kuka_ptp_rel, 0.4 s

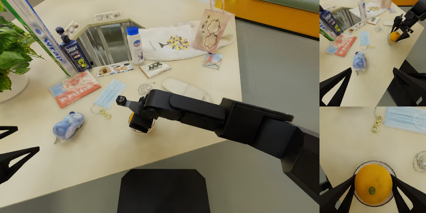R joints -40 11 76 -95 -41 1 68, 438 110 74, 11 43 -89, 97 -24 0, 76. L joints -51 -41 50 120 62 -42 -45, 312 382 216, 65 -41 -64, -53 -85 -1, 99. Torso joints 52. Base. Camera 219 23 549, 50 0 -86, 0 -100 0

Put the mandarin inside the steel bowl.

R: PTP_REL {A1 0.27, A2 0.15, A3 0.07, A4 0.52, A5 0.00, A6 0.21, A7 -0.02}
R: GRIP(71.7)
